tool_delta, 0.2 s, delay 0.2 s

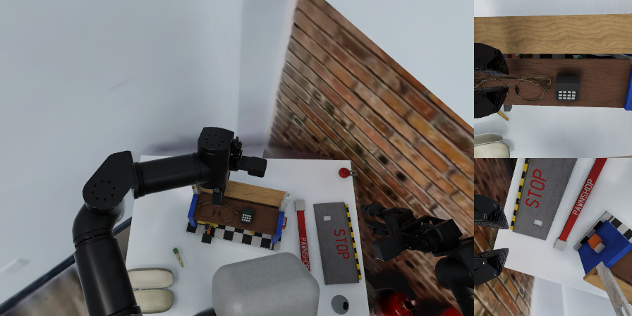R 404 1019 271, -29 86 41, -34 -49 80, 27. L -36 1066 330, -3 94 -33, -19 -33 -92, 14. Camera 1248, 2 91 41, 100 -2 0

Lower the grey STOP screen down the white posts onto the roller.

R501497499501501496499 L500500494500500500501
